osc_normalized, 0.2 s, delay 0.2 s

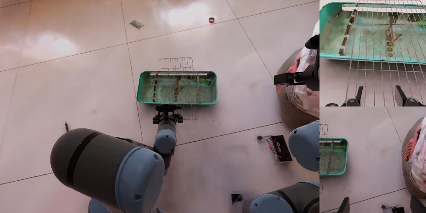R 369 -338 429, 47 1 -88, -2 -100 -2, 88. L 421 70 90, 70 3 -72, 4 -100 0, 49. Camera 10 3 962, 46 11 -88, 4 -99 -11

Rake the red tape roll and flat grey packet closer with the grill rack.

[0.000, 0.000, 0.000, 0.000, 0.000, 0.000, -1.00, 0.007, 0.001, -0.009, 0.000, 0.000, 0.000, -0.10]
